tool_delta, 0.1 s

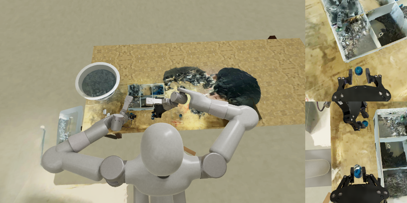R -1 1083 469, -56 83 -2, -5 0 100, 19. L -163 1129 488, 16 82 55, 96 0 -28, 33. Camera 1158, -1 89 46, 100 1 0

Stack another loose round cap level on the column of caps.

R503499507500500500487 L500500507
